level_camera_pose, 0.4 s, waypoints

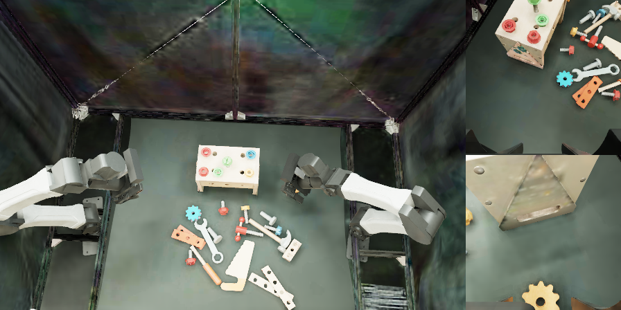R 204 1314 416, -58 78 25, 37 -2 93, 74. L -304 1123 347, 55 81 18, 31 0 -95, 48. Camera 1347, 0 93 38, 100 0 0
R551828354442578525537498593074 L424781337555581518531500405048

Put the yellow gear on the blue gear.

R552833354447582521536500593074 L424781337555581518532500405049
